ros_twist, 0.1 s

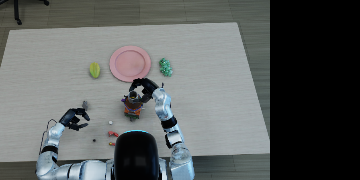R 324 9 210, -32 92 -24, 95 33 0, 42, tips -52 57 120, -52 107 128, -62 41 42. L 227 230 139, -20 -86 -47, 98 -21 -2, 12, tips 5 78 130, 4 94 126, 45 43 58. Camera -10 0 1082, 38 0 -92, -4 -100 -1

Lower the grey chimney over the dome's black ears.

right_twist: {linear: {x: 0.000, y: 0.000, z: 0.000}, angular: {x: 0.02, y: 0.02, z: -0.29}}
right_gripper: {position: 0.000}
right_thumb: {thumb_x: 0.000, thumb_y: 0.000, thumb_z: 0.000}
right_index: {index_x: 0.000, index_y: 0.000, index_z: 0.000}
right_middle: {middle_x: 0.000, middle_y: 0.000, middle_z: 0.000}
left_twist: {linear: {x: 0.000, y: 0.000, z: 0.000}, angular: {x: 0.00, y: 0.00, z: 0.00}}
left_gripper: {position: 0.017}
left_thumb: {thumb_x: 0.000, thumb_y: 0.000, thumb_z: 0.000}
left_index: {index_x: 0.000, index_y: 0.000, index_z: 0.000}
left_middle: {middle_x: 0.000, middle_y: 0.000, middle_z: 0.000}
